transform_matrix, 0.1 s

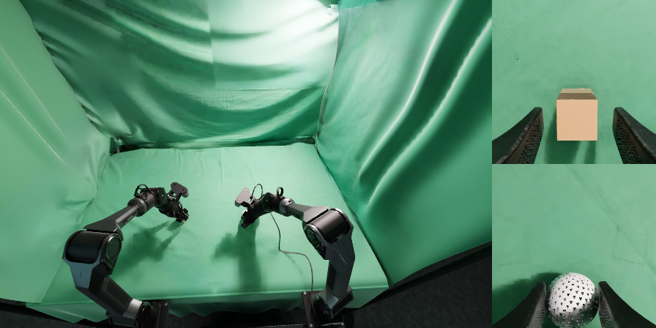R 344 -58 35, 27 40 -87, 82 -57 -1, 39. L 351 216 59, 25 -19 -95, -58 -82 1, 56. Camera -109 -34 896, 65 -3 -76, -6 -100 -1
right matrix: 0.505 0.819 0.273 0.344 0.713 -0.574 0.403 -0.058 0.487 -0.009 -0.873 0.035; gripper: 0.039
left matrix: 0.777 -0.578 0.248 0.351 -0.546 -0.816 -0.190 0.216 0.313 0.012 -0.950 0.059; gripper: 0.056

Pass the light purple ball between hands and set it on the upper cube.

right matrix: 0.535 0.822 0.195 0.332 0.675 -0.555 0.487 -0.047 0.508 -0.129 -0.852 0.081; gripper: 0.035
left matrix: 0.760 -0.590 0.272 0.341 -0.554 -0.808 -0.203 0.221 0.340 0.003 -0.941 0.090
